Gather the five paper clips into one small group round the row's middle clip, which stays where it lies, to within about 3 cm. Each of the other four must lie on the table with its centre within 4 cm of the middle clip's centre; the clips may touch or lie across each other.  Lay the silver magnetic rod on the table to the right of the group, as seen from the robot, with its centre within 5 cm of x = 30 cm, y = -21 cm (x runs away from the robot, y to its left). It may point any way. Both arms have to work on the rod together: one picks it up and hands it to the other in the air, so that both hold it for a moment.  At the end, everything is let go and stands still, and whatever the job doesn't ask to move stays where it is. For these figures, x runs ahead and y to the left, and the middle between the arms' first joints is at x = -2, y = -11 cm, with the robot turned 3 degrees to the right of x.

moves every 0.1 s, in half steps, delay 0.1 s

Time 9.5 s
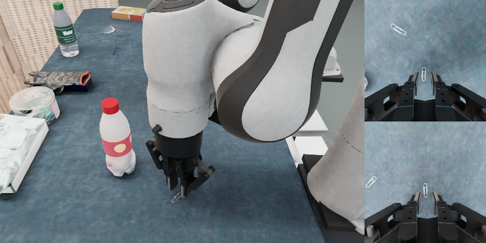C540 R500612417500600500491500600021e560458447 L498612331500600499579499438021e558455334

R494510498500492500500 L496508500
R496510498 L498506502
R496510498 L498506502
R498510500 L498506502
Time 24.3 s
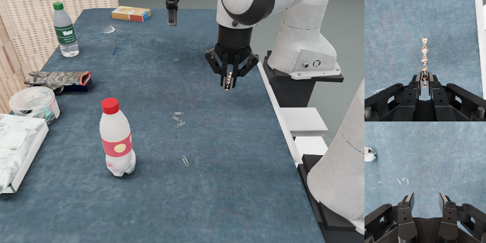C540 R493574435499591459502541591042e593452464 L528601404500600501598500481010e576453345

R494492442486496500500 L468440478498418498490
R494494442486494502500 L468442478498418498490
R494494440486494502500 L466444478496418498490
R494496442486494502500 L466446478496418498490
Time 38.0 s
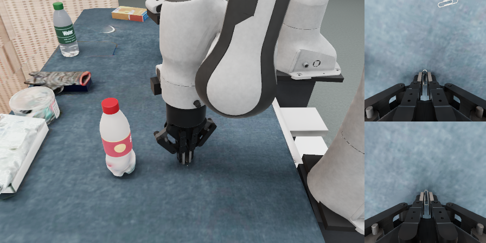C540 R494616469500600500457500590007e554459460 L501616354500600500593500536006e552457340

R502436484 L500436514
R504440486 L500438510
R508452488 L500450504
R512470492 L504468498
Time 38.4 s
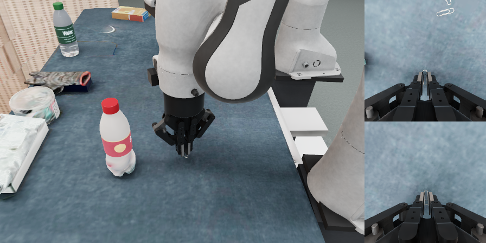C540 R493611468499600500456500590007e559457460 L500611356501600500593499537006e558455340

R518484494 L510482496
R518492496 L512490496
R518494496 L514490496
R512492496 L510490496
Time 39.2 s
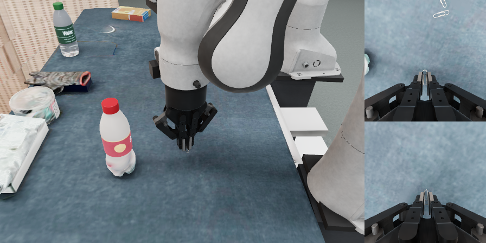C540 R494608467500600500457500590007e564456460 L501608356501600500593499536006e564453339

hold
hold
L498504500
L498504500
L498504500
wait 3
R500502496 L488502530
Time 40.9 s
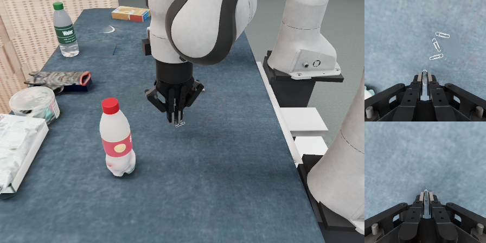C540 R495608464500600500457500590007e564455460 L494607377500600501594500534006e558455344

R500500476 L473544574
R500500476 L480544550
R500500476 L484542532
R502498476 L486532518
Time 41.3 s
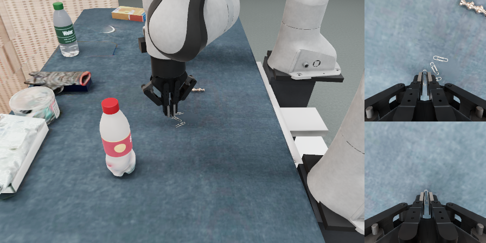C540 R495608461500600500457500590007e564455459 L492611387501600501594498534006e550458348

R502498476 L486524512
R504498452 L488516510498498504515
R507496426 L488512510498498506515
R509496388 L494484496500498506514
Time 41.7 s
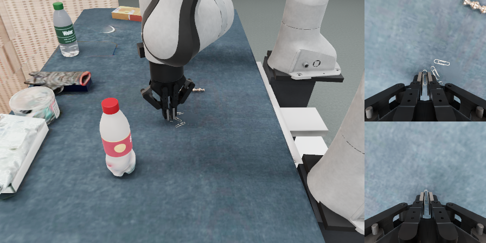C540 R495608459500600500457500590007e564455458 L491614387503600500594497535007e546460349

R511494362 L498458480500498506505
R511494350 L508432444
R509494346 L523412410
R505496348 L535402380
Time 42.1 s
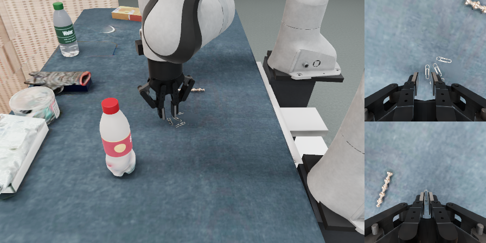C540 R497608438500600500457500590007e565455454 L491610385502600500593498536021e551458347

R501498350 L543402368
R499506350 L549406362498500504510
R497514348 L551412362500500504510
R497524356 L551416364500500504512
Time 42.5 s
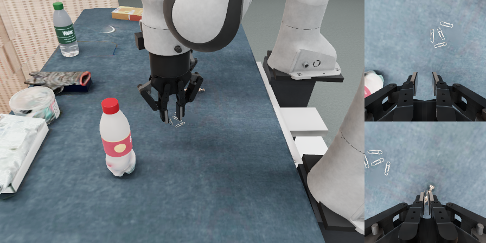C540 R499607416499600500457499590007e565456448 L495598366502600499593498536028e569453340

R495532364 L551420366502500504505
R493536390 L545432384502500506508
R493540414 L541442402500502506505
R490538442 L533458430500502506505
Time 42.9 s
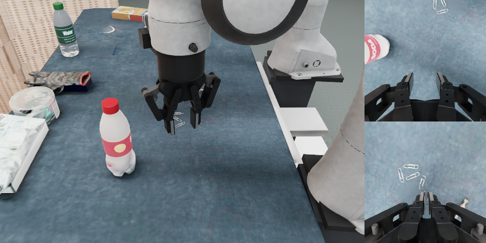C540 R501609398499600500456499590007e560459442 L500588347503600500593497537039e589453335

R488534460 L524472452
R488526472 L516482472
R488520478 L512490484
R488514482498500500515 L508494490
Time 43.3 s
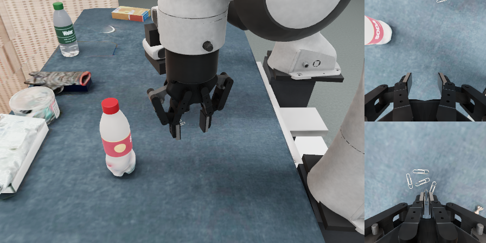C540 R501613394500600501457499590007e556461439 L503585341501600501593498537043e599454334

R488510482498500500515 L506496492
R488484500498500500514 L504496492
R486458518498500502506 L504496492
R486432556 L504496494
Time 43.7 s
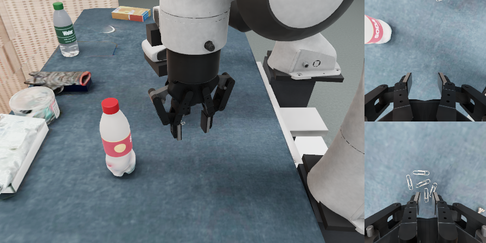C540 R500613394501600501457499590021e556461439 L503584340501600500593499536043e600454334

R485410590 L504496498
R491402618 L502496500
R499402632 L502498504
R503410638496498500510 L500500504
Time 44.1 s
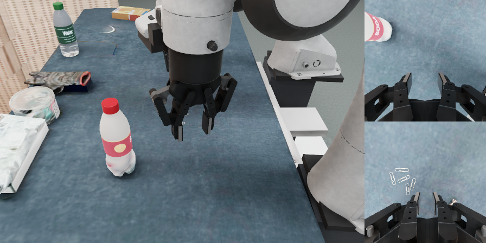C540 R496604406500600502458498591021e563457446 L504584339500600500593500536043e601455333

R505416638496498500510 L500502504
R505422638496498500512 L500502504
R505426636496496500505 L500502504
R505438616494496500508
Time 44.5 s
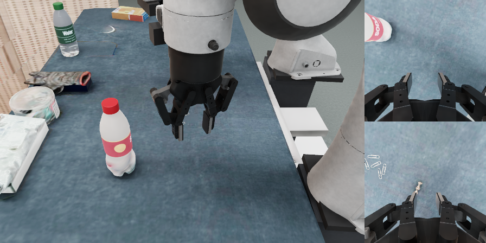C540 R495592427501600502459498591035e577453455 L504584339500600500593500536043e602455333

R505448598494496502505
R507462566496496502505
R508474542496494502500
R508484520498494500500
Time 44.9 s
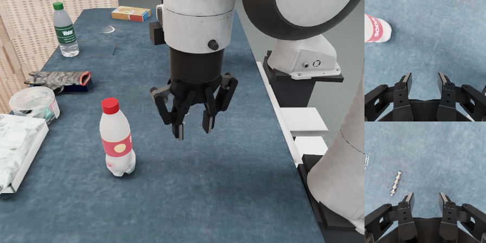C540 R494585442500600501459499591042e586452460 L504584340500600500593500536043e602455333

R506492510
R506496506
R504496504
R504496504
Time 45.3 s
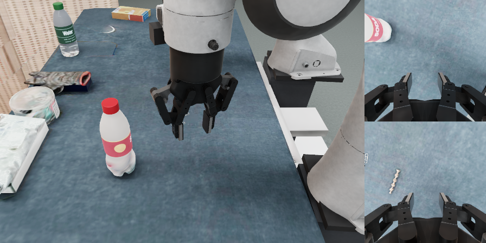C540 R495584443501600501459500591043e588452460 L504584340500600500593500536043e602455333

R504496504
R502496504
R502496504
hold
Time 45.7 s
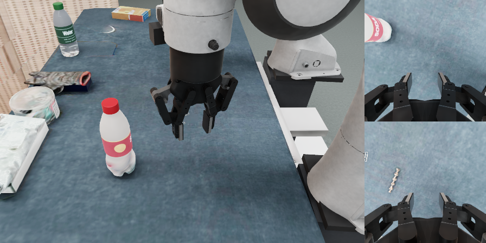C540 R495584444501600501457500590043e588452460 L504584340500600500593500536043e602455333

hold
hold
R500500496
R500502496
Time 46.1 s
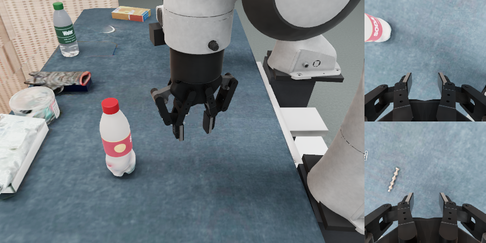C540 R495584444500600500457500590043e589452460 L504584340501600500593500536043e602455333

R500502496
R500502496
hold
hold
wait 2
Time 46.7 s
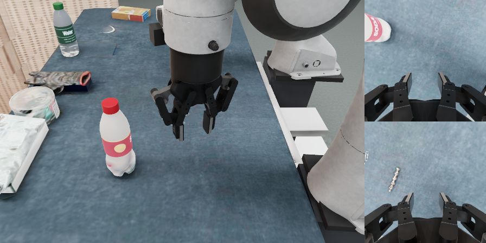C540 R495584444500600500457500590043e589452460 L504584340501600500593499536043e602455333

hold
hold
hold
hold
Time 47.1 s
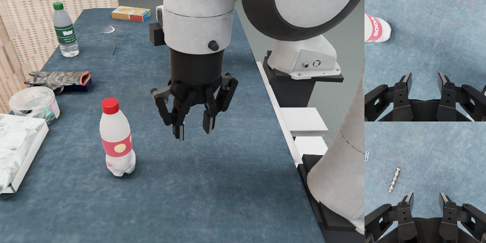C540 R495584444500600500457500590043e589452460 L504584340501600500593499536043e602455333

hold
hold
hold
hold
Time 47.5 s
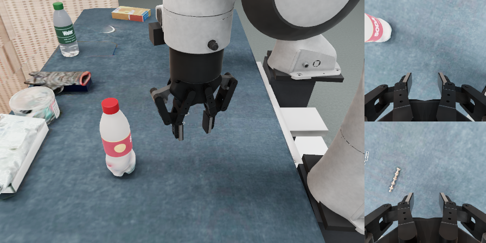C540 R495584444500600500457500590043e589452460 L504584340500600500593500536043e602455333

hold
hold
hold
hold
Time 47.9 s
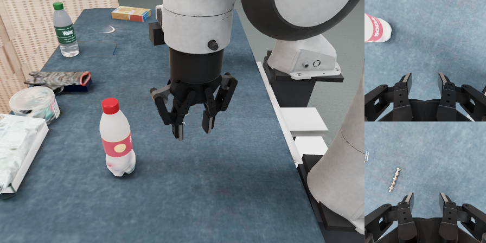C540 R495584444501600500457500590043e589452460 L504584340500600500593500536043e602455333

done
